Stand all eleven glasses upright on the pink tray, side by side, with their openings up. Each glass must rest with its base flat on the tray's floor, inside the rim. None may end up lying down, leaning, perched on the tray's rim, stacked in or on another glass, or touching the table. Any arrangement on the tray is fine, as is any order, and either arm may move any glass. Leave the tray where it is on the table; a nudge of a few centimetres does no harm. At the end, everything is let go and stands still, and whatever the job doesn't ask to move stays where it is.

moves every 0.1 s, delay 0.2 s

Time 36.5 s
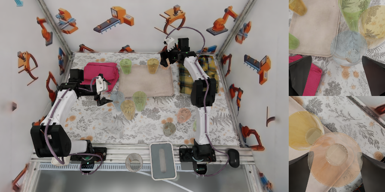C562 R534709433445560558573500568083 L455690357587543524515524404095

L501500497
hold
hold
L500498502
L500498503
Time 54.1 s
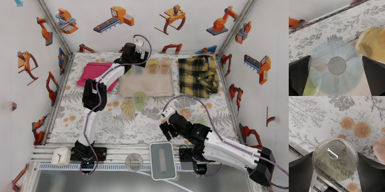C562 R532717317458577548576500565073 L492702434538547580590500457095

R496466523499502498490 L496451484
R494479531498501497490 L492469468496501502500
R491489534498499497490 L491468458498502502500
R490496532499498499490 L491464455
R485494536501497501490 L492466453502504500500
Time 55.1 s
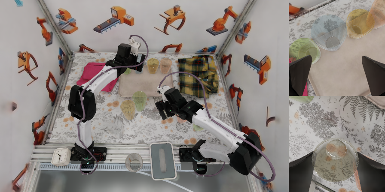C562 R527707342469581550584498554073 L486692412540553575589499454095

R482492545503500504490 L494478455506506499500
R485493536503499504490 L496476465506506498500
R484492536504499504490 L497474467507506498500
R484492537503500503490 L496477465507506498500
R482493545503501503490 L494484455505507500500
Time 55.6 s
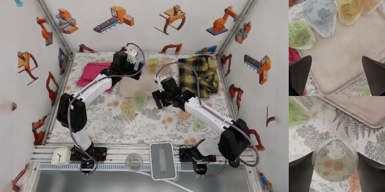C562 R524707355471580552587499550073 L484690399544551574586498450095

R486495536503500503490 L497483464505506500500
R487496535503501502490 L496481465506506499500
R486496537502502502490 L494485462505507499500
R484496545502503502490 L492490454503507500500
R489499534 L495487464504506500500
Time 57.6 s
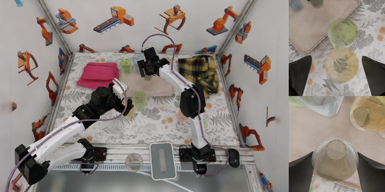C562 R502708407477576560593500536073 L477686345563546563571499430095

R498515504497501499490 L488513486498497503500
R498516504497501499490 L489511486499497503500
R497515505 L489510487499497503500
R496515505 L489509488499497503500
R497514504 L489509490499497503500
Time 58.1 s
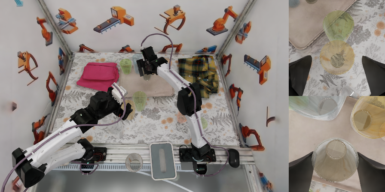C562 R501710410478577560594500534073 L476689340563547562570499429095

R499512502 L489508493499497503500
R500510501 L489508495499497503500
R500509500 L490507496499497503500
R501509500 L490506496499497502500
R501509500 L490506496499497502500
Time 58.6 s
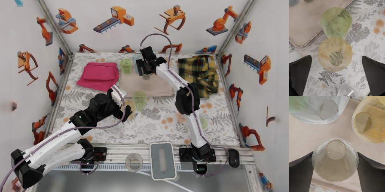C562 R501712411478577560594500534073 L475689339563547562570499429095

R501509500 L490506496499497502500
R500506500 L492505497499497502500
R500503500 L495504498
L497503499
L499502499
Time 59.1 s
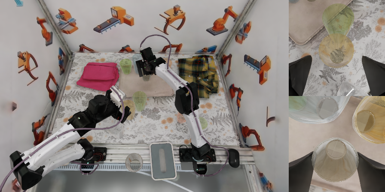C562 R501714411479579558594500534073 L473690338561548563572500431095

hold
R500498500
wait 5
R500501500 L500506500498501502500
R499503500 L500512500496501504500
R500506500 L501521501492501507500
R500509500 L502530502490501510500
R500513500 L506531506489501511500
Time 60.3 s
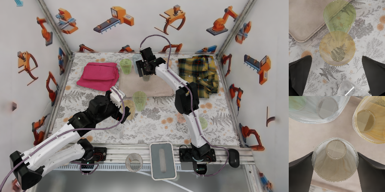C562 R501714411479579558594500534073 L473692338559550563573500431095

R500515501 L508526508490501509500
R499512502 L508516509493500506500
R499510502 L510502512497500503500
R498509502 L512494514
R499510501 L513493515500500500500
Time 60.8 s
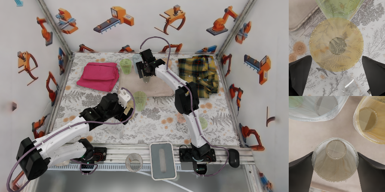C562 R501717410479579558594500534073 L474707339551567554572500431095

R499508501 L512493514500500499500
R500509501 L513492514500500499500
R500508500 L512489513
R500508500 L512489514
R499508501 L512490514501500498500
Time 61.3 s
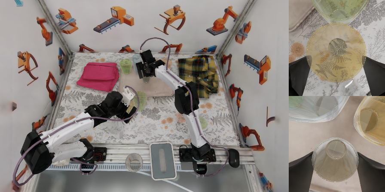C562 R501719410479579558594500534073 L476709341548571551572501431095

R499508501 L512491514
R499507501 L511489513502500497500
R500507500 L510488511503500497500
R500507500 L509487511503500497500
R500508500 L509487511503500496500
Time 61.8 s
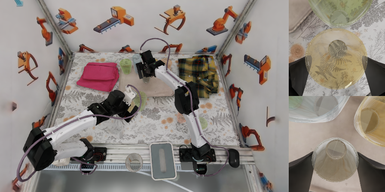C562 R501720411479579558594500534073 L477710342547572550572501431095

R500507500 L509487511503500497500
R500505500 L508489509503501497500
R499502500 L506493506
L503497503
L501500501
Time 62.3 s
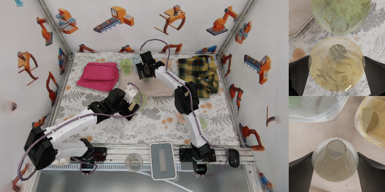C562 R501721411479578558594500534073 L479707344549570552573501431095

hold
R501501499
R501501499
R501501498
R501501498
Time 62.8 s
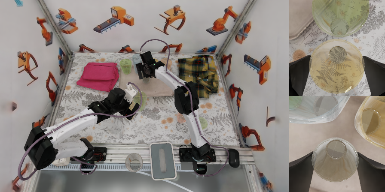C562 R500721411479578559594500534073 L479706344549569553572501431095

R501502498
R501501498
R501501498
R501501498
R501501498499500499523 L500500500499500500460
R501501498499500499523 L499500500499499500460
R501501498499500499521 L499500500500499500460
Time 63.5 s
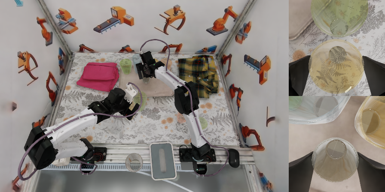C562 R500721411479578559594500534074 L479706344550569552572500431082

L499500500500499500460
L499500500500499500460
hold
hold
R500493501 L499496500
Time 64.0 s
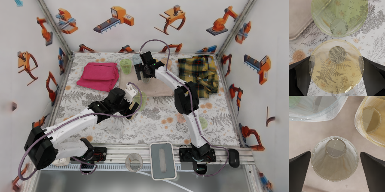C562 R501722410479579558594499534095 L479706344550569552572500431082

R500487500 L499492500
R502477495 L499483500
R503467490503500501500 L499475500
R508457479504501502500 L494468501
R514446470506501503500 L487466501
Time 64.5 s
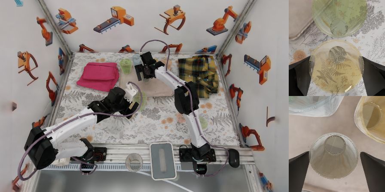C562 R502723408481581556594499534095 L480703345550569552572500431082

R516442466507501504500 L480473504499498501490
R514443469508500505500 L478479505
R513450472508500504500 L478485505499500501490
R515460472507500504500 L480488511499500501490
R518465471507500504500 L483488519500500500490
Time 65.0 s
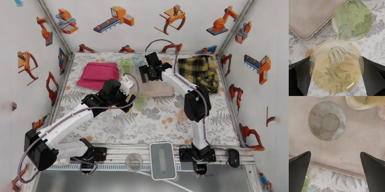C562 R511707394482580558595498532095 L473694351546569555576500435082

R517467474508500504500 L486489522500500500490
R518470476509500505500 L493494527499500501490
R521474478510500505500 L497497528498500501490
R524480476510500505500 L499496531499500500490
R525481476510500505500 L501497532499498500490
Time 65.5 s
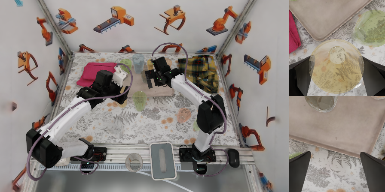C562 R519703381482579559595498532095 L468691361543569558580500440082

R526481478511500505500 L504497534500498500490
R527481479511500505500 L507498535501497499490
R526482479511499505500 L508499537501496499490
R526484478511498505500 L508498539502495499490
R525485477511497504500 L509495542503494499490
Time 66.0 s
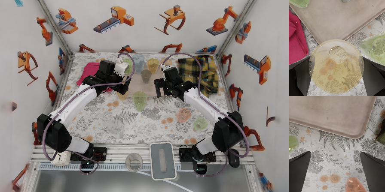C562 R532702367482576562596499529095 L468692374540572557583500444083

R523486476510496504500 L509495543503493499490
R522486475510496504500 L509495544503492499490
R522488474509496504500 L509496543503491499490
R522491471508496503500 L508498542503491499490
R522493468506495502500 L508499541502491499490
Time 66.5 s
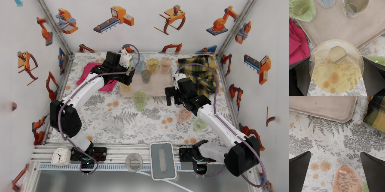C562 R546700354482570570597499526095 L474693391537571560585500448083

R521496465505495501500 L508499540502492499490
R513498474503495501500 L505500528501493500490
R509501475502495500500 L502504521500494500490
R507504477501495500500 L501507516499495501490
R508505475501495500500 L502508517499495501490
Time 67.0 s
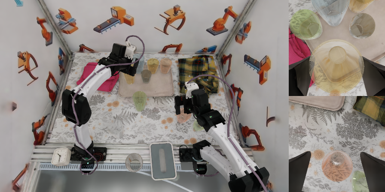C562 R554699343481566573597500526095 L478692404535569564588500453083

R508502478502495501500 L501509515499495501490
R504501483502495500500 L500509511498495501490
R502502486501495500500 L500508509498496501490
R499503488501495500500 L500507508499496501490
R499503489501495500500 L499508506499497501490
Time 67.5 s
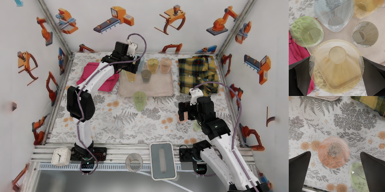C562 R557700336481565573597500526095 L480694409533569565589499455083

R499503490502496500500 L499509505498497501490
R499502490502496501500 L499509507499497501490
R499502491502496501500 L500509508499497501490
R499501493502496501500 L499507506499497501490
R497500496502496500500 L499504505500497501490
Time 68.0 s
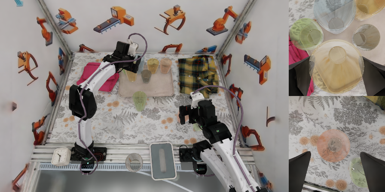C562 R558702332480565573596500526095 L480697410533570564589499455083

R497499498502496500500 L498502504500497501490
R497498499502496500500 L498502503500497501490
R497498500502496500500 L498502503500497501490
R496498500503496500500 L498502503500497501490
R496498500502497501500 L499502503
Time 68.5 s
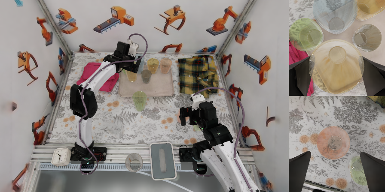C562 R559702331480565574596500527095 L480697411532570564590500456083

R497497501502498501500 L500502501
R498497502
R498497502
R499497502
R499497502
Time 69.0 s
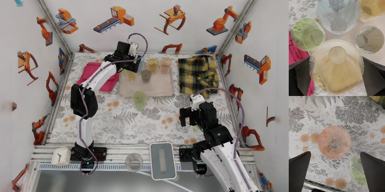C562 R558702331478564573596500529095 L480698412530570565591500458083

R500497502
R500497502
R498504502499500500500 L500503499
R496511501497500499500 L500505499
R497521502493500498500 L500509499
R498529502490500497500 L500512499
R499530505489501496500 L500516499
